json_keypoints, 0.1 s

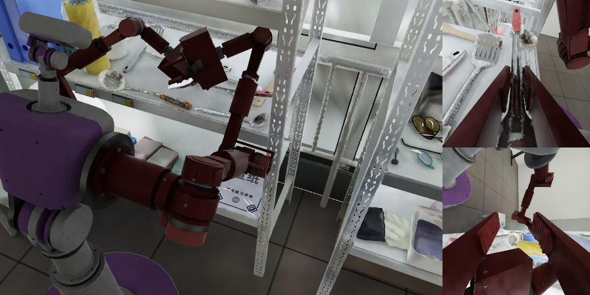R 480 -87 190, -52 78 -34, 0 40 92, 43. L 612 -152 83, 0 -84 -54, -98 -11 17, 14. Base. Head 0 46. Camera -345 -619 867, 64 28 -71, 40 -92 0
{"right": {"points": [543.4, -181.0, 230.7, 480.4, -99.7, 161.2, 480.6, -74.6, 219.1]}, "left": {"points": [612.2, -50.8, 148.1, 595.9, -153.6, 85.9, 628.8, -149.8, 80.2]}, "base": [0.0, 0.0, 0.000], "head": [0.000, 0.798]}

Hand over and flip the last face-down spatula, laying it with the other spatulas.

{"right": {"points": [543.5, -180.9, 230.7, 480.4, -99.8, 160.9, 480.7, -74.3, 219.4]}, "left": {"points": [603.6, -44.2, 155.0, 594.5, -150.3, 98.9, 613.3, -147.0, 93.0]}, "head": [0.000, 0.796]}
